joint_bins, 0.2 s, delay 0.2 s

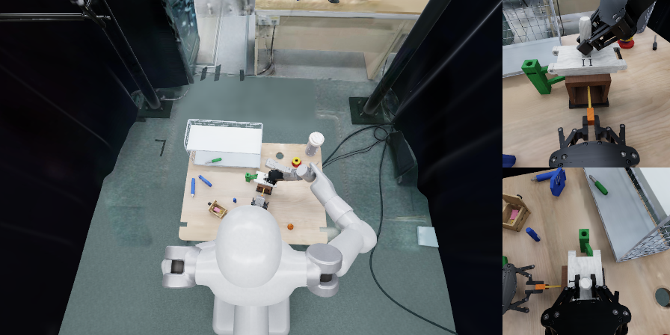R joints 38 39 -59 -79 23 20 45, 459 -66 131, 18 69 -71, 97 -24 1, 16. L joints -4 15 69 -86 -32 2 49, 356 -40 56, 84 -22 -50, -25 -97 0, 10. Camera -17 -4 1415, 38 2 -92, 3 -100 -1

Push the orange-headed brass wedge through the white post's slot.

128 128 128 127 128 128 128 0 126 127 127 129 127 129 127 0
